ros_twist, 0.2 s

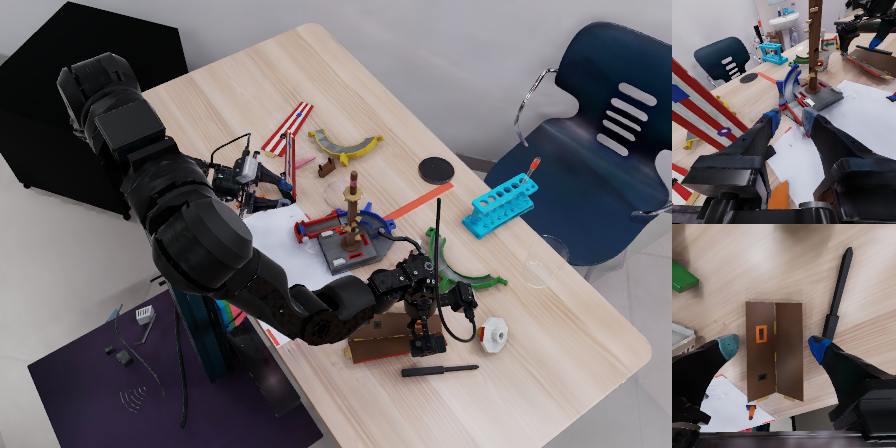R 328 -256 25, 13 -8 -99, -47 -88 2, 88. L 262 109 95, 75 -63 -20, -66 -72 -20, 26. Camera -98 -572 1094, 33 47 -82, 83 -56 1

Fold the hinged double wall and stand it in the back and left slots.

right_twist: {linear: {x: 0.002, y: 0.002, z: 0.000}, angular: {x: 0.02, y: 0.02, z: 0.04}}
right_gripper: {position: 0.047}
left_twist: {linear: {x: 0.000, y: 0.000, z: 0.000}, angular: {x: 0.00, y: 0.00, z: 0.00}}
left_gripper: {position: 0.027}
